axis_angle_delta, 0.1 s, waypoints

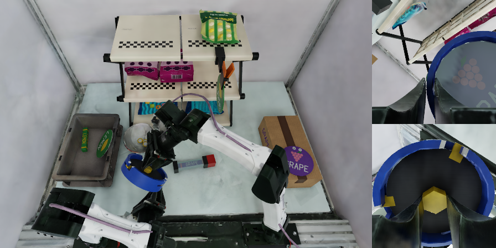R 181 130 229, -19 70 -69, 5 -69 -72, 30. L 134 103 160, 96 -4 -28, 22 73 65, 10. Camera -129 18 925, 56 -2 -83, -2 -100 1

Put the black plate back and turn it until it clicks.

right position: -0.1 0.1 -0.4; rotation: -0.57 0.73 -0.37 5.6; gripper: 0.0
left position: 0.1 0.0 0.0; rotation: -0.62 0.22 0.75 0.6; gripper: 0.0
